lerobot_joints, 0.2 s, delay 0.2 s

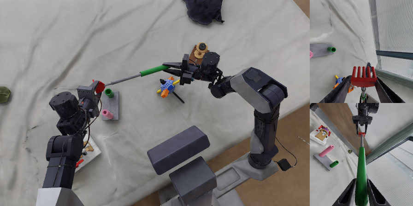R joints 9 102 -49 -64 38 -71, 478 -167 294, 67 73 -14, 49 -29 82, 20. L joints -27 99 -104 17 -6 -77, 503 103 375, 63 -53 -57, 50 -29 82, 44. Camera 222 29 1070, 19 -11 -98, -50 -87 0
{"right_j1.pos": 9.2, "right_j2.pos": 102.2, "right_j3.pos": -48.7, "right_j4.pos": -63.7, "right_j5.pos": 38.4, "right_j6.pos": -70.8, "right_grip.pos": 21, "left_j1.pos": -26.7, "left_j2.pos": 99.5, "left_j3.pos": -103.9, "left_j4.pos": 17.4, "left_j5.pos": -6.3, "left_j6.pos": -77.2, "left_grip.pos": 46}

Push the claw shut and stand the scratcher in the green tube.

{"right_j1.pos": 16.1, "right_j2.pos": 102.0, "right_j3.pos": -52.6, "right_j4.pos": -58.7, "right_j5.pos": 32.4, "right_j6.pos": -72.0, "right_grip.pos": 0, "left_j1.pos": -32.3, "left_j2.pos": 102.6, "left_j3.pos": -103.9, "left_j4.pos": 14.2, "left_j5.pos": -1.7, "left_j6.pos": -78.6, "left_grip.pos": 0}
